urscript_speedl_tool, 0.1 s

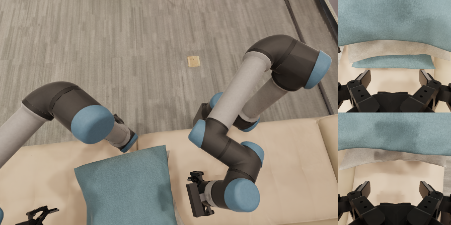R 93 743 -87, -31 95 -8, -22 1 98, 85. L -438 791 -205, 48 87 10, 22 -1 -97, 85. Camera 1534, 0 95 30, 100 0 0

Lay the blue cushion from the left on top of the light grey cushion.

halt
